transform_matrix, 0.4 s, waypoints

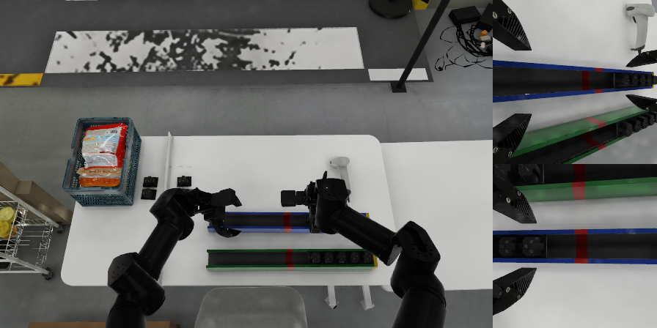R 486 -221 77, 0 0 -100, 100 -5 0, 72. L 497 24 58, -3 -62 -79, -100 5 0, 94. Camera 70 6 1362, 45 0 -90, -4 -100 -1
right matrix: 0.051 0.999 0.004 0.486 0.999 -0.051 -0.001 -0.221 -0.001 0.004 -1.000 0.077; gripper: 0.072
left matrix: -0.043 -0.999 -0.032 0.497 -0.786 0.054 -0.616 0.024 0.617 -0.002 -0.787 0.058; gripper: 0.094

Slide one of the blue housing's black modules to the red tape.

right matrix: 0.051 0.999 0.003 0.488 0.999 -0.051 0.000 -0.223 0.000 0.003 -1.000 0.068
left matrix: -0.043 -0.999 -0.030 0.499 -0.786 0.052 -0.616 0.023 0.617 -0.002 -0.787 0.047
